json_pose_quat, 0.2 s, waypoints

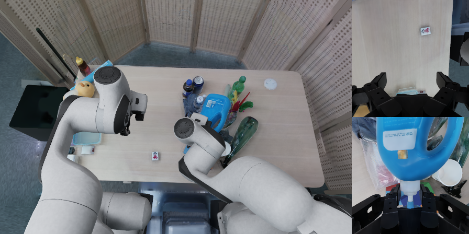R 313 -45 151, 16 -25 -95, -35 -92 18, 32. L 327 254 297, -3 1 -100, -100 -1 3, 85. Camera 39 54 1104, 37 2 -93, 8 -100 1
{"right": {"position": [0.313, -0.045, 0.151], "rotation": [0.112, 0.974, -0.170, 0.103], "gripper": 0.032}, "left": {"position": [0.327, 0.254, 0.297], "rotation": [0.006, 0.710, -0.704, -0.015], "gripper": 0.085}}

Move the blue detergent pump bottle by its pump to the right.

{"right": {"position": [0.310, -0.061, 0.197], "rotation": [0.099, 0.976, -0.171, 0.095], "gripper": 0.000}}
